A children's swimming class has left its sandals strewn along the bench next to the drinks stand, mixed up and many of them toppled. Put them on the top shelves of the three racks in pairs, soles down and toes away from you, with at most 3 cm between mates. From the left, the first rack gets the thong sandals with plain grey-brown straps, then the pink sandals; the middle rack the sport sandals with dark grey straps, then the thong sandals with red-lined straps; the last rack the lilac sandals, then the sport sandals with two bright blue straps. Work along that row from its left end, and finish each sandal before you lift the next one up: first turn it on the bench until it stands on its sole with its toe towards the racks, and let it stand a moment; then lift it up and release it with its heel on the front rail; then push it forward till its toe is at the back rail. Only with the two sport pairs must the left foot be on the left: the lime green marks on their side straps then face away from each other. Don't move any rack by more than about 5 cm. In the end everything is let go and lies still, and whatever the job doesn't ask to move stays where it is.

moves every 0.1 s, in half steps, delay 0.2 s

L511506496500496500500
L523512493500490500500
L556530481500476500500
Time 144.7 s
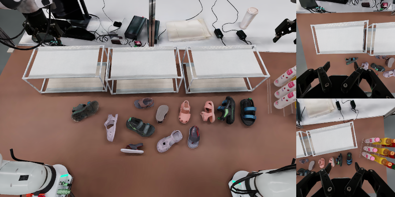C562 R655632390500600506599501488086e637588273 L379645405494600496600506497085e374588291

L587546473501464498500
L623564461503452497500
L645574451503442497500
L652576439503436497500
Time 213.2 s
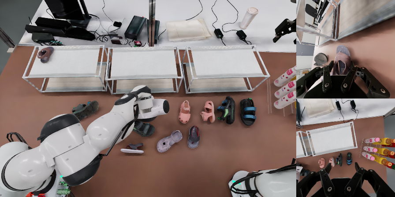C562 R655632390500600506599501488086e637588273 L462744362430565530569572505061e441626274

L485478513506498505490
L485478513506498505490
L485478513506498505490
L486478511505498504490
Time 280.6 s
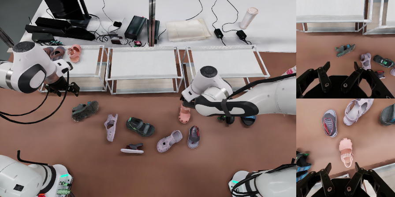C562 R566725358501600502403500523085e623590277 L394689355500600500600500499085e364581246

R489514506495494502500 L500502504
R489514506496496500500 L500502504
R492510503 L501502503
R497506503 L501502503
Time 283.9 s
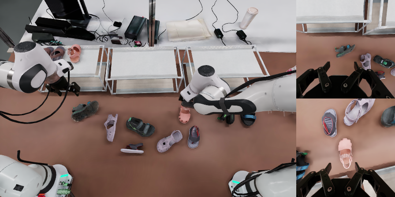C562 R564727358501600500402501521085e623591280 L394690355500600500600500499085e364581247

R488588501
R485600504
R482604505
R482590507496498505500
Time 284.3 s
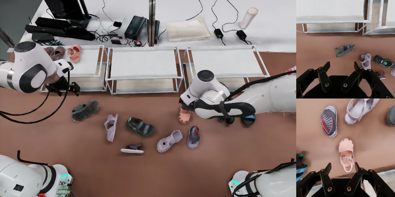C562 R565734356502600502402501520085e623593283 L394690355500600500600500499085e364581247

R481574509
R485554509
R491548505
R497546501
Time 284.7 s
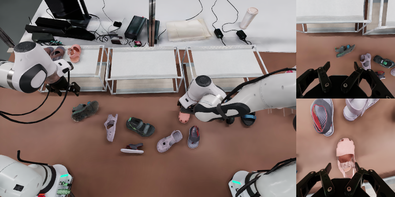C562 R563742357499600502402499519086e622596289 L394690355500600500600500499085e364581247

R499544502
R500544500494500499500
R500542500494500499500
R500542500494500499460
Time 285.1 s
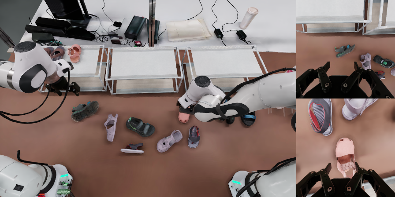C562 R563742357499600503402499519086e622597290 L394690355500600500600500499085e364581247

R500542500494500499460
R502542501494500499460
R520550496491502496460
R527554493489502495460
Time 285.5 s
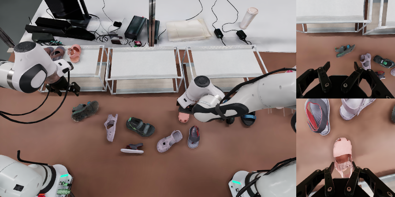C562 R560741358498600505402497518059e621597290 L394690355500600500600500499085e364581247

R527554493489502495460
R526554492489502495460
R526554492489502495460
R526554492489502495460
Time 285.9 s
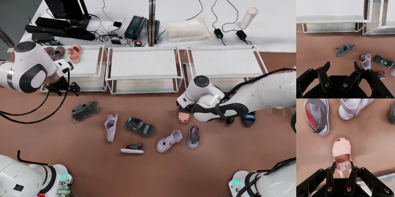C562 R560741358498600505402497518056e621597290 L394690355500600500600500499085e364581247

R526554492489502495490
R526554492489502495490
R526554492489502495490
R526554492489502495490
R526548492489502495490
R526542492489502495490
R524530491489506495490
R519518491489512495490
R509514489489534495490
R499510487488552497490
R483512484490570498490
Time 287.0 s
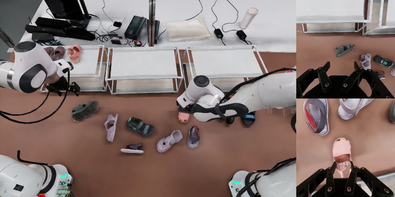C562 R560741358498600504403497523055e621597289 L394690355500600500600500499085e364581247

R469512482490582498490
R456514480491588500490
R448514479491590500490
R444516479490590502490
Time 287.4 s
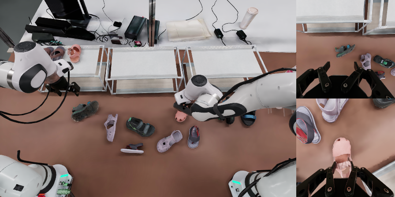C562 R558740358500600504419498558055e619597289 L394690355500600500600500499085e364581247

R441516480492592503490
R440518482492592503490
R441522485490590502490
R441522489490590502490
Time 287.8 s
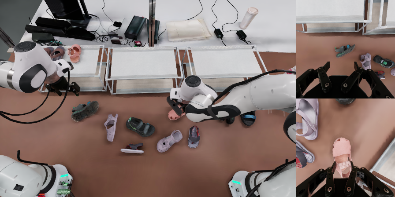C562 R552739355500600504454496589055e614597288 L394690355500600500600500499085e364581247

R443522496490590502490
R442524498492592503490
R443524496492592503490
R441526495492590503490
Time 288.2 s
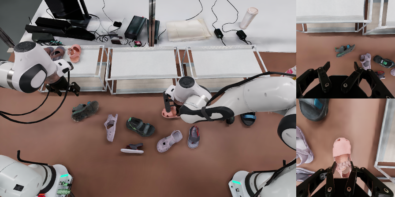C562 R545739353500600504499496600055e610598287 L394690355500600500600500499085e364581247

R442526494490590502490
R442524494490590502490
R443524496491590500490
R443526496491590500490
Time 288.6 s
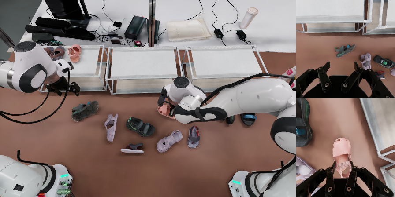C562 R538739351499600504545497589055e605600286 L394690355500600500600500499085e364581247

R443526496491590500490
R443528494491590500490
R443528494491590500490
R443528494493590501490
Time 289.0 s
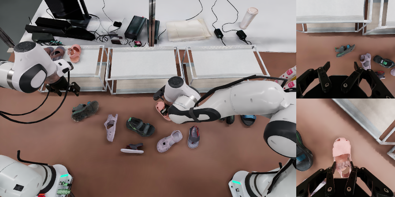C562 R531739350500600503581498559055e601601286 L394690355500600500600500499085e364581247

R445528495493588501490
R453534497491574500490
R460538497492560499490
R471546500492538499490
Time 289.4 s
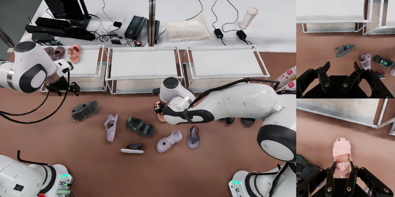C562 R524739349499600503598500518054e597603285 L394690355500600500600500499085e364581247

R479552504492524499490
R483552503492512499490
R484552502494508499490
R482550501494504499490
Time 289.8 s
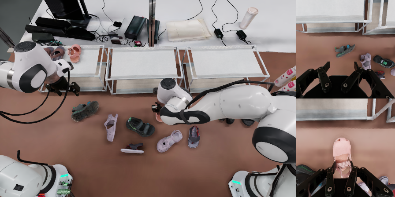C562 R522740348500600503600500503054e595604285 L394690355500600500600500499085e364581247

R482550501494504499490
R482550501494504499531
R482550501493504501531
R482550501493502501531
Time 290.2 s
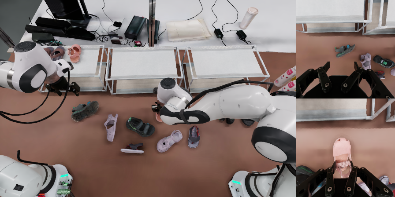C562 R523740349500600503600500502054e595605285 L394690355500600500600500499085e364581247

R485548500494502499523
R490544502496502500509
R497534501
R496530500
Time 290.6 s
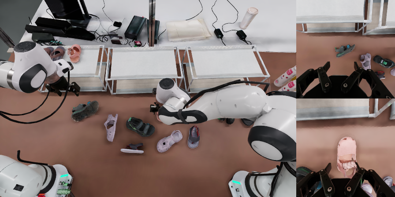C562 R521743349500600501600500501086e593606286 L394690355500600500600500499085e364581247

R496530500
R496530500
R496530500
R496530500
R496530500
R494530499
R495530498
R495530498
R495530498
R495530498
R495530498
R495530498
R495530498
R495530498
R495530498
R495530498
R495530498
R495530498
R495530498
R495512498 L512502499
R495492498 L525506498
R496456498 L561518496
R502422496 L594528496
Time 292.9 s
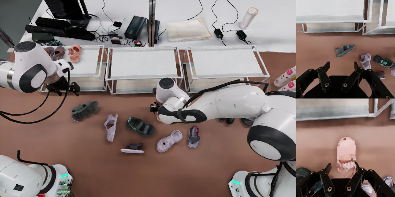C562 R521742349500600501600500500085e593606286 L395690355500600500600500499085e365581247

R537398490 L633544496
R577382480 L662560500
R633382467 L677570505
R679390457495496498500 L684574510
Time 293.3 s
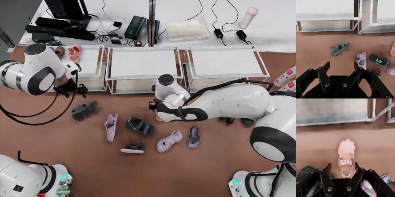C562 R520733351499600502600501499085e597602283 L410692352501600500600499498085e368581249

R711402450495496498500 L686574515
R720408443496496498500 L688572516
R718412440 L688572516
R713412435 L689572514
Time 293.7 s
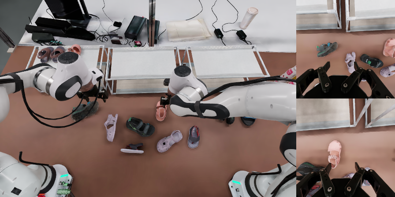C562 R543719350500600501600501498085e610592273 L436700350500600501600500497085e376581260

R707414433 L689574512
R703414433 L689576512
R700416434 L689576514
R696418434 L688578516
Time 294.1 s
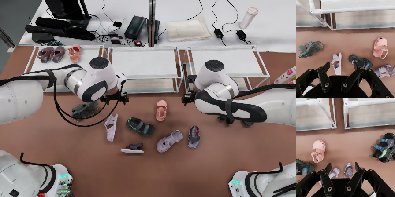C562 R572708347500600500600500498085e625585258 L463707348501600499600499498085e388585273

R676428439 L690580517
R660438442 L690582517
R623456450502494496500 L689582514
R594470457501494494500 L685582513502500505500
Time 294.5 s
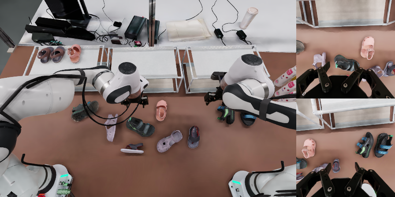C562 R596696343497600499600503497085e636583242 L489714347502600499600498498085e402593284

R562486464501492492500e528510447 L663578512501498507500
R542494470501492492500e521508463 L646574513501498507500
R532500473501492492500 L609564516504498506500
R525500474501492494500 L578554517504498506500
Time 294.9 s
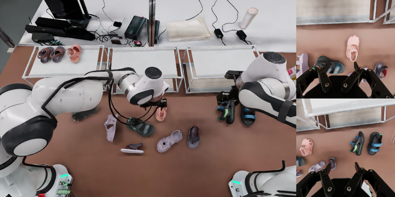C562 R605693341497600500600503496085e640583235 L514721346502600498600498498085e415605292

R523498473501492494500 L545542518506498507500
R522498475501492494500 L522534514506498507500
R520496476501492494500 L510530513506498507500
R513496482502494496500 L505528509506498507500
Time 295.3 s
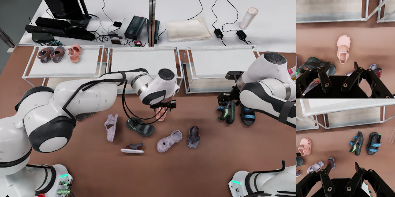C562 R607693340498600499600502497085e641584234 L523724347502600497600497498085e422613295

R508496488 L503530508506498507500
R502498495 L504532506506498507500
R502500501 L505530504505498504500
R500502504 L505524504
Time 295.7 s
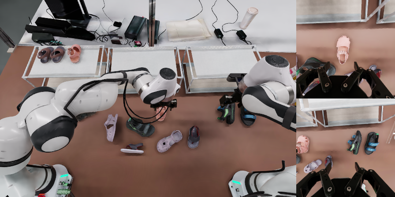C562 R608692337500600500600500500085e642584231 L523725348501600498600499498085e423615296

R499502506 L504512506
R499502506 L501502507
R499502506 L500494504
R499502506 L499492502
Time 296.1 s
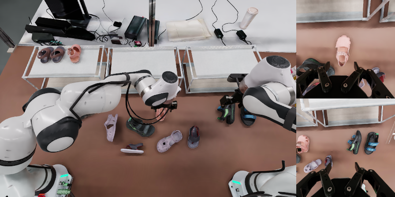C562 R608692337500600500600500500085e642584230 L524729348499600499600501499085e425617296

R499502506 L498494499
R499502506 L496496498
R499502506 L496498498
R499502506 L496498498
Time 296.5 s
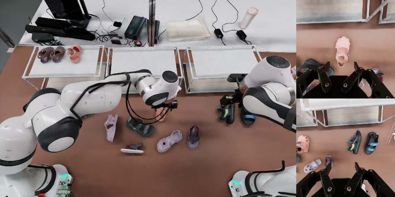C562 R608692337500600500600500500085e642584230 L524728349500600499600500499085e425617296

R499502506 L496498498
R499502506 L496498498
R500500504 L496498498
L495498498
L495498496
L495500496
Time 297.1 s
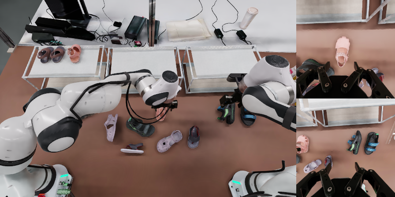C562 R608693337500600500600500500085e642584231 L524728349500600499600500499085e425617296

L495500496
L496500498
hold
hold
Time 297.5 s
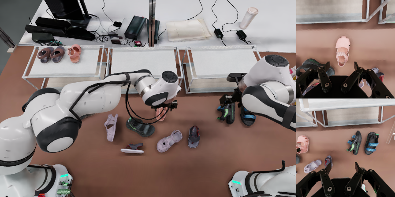C562 R608693338500600500600500500085e642584231 L523728348500600499600500499085e425616296

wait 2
L497502501500504500500
L497502503500508500500
L491504505500516500500
L485508509500524500500
L484526511500526500500
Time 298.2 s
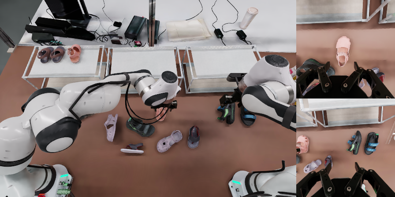C562 R608693337500600500600500500085e642584231 L523728348500600500600500497085e425616296

L484544511500522500500
L489568506498516499500
L497586503498510499500
L504590502498508499500
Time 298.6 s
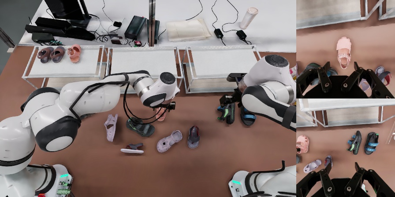C562 R608693337500600500600500500085e642584231 L520732349499600501599501488085e425617297

L509590504498506499500
L510572507
L511556509
L513536510
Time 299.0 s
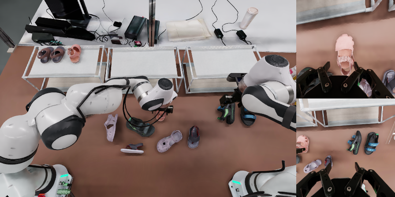C562 R608693337500600500600500500085e642584231 L519744348499600500599501486085e426620298

L514524513
L515516511
L515512511
L515512511
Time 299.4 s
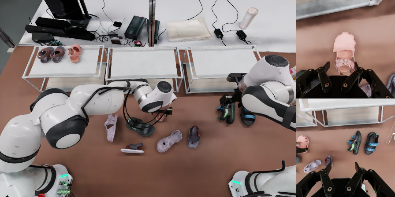C562 R608693337500600500600500500085e642584231 L519747348499600500599501486085e427622299

L515512511
L515512511499504497460
L515512511499504497460
L513510510498502499460
L508508506498500499460
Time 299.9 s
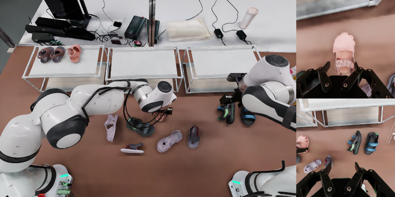C562 R608692337500600500600500500085e642584231 L520748349499600500599501485067e427623299

L505506502498500499460
L502506501497500501460
L500506500497500501460
L500504500497500501460
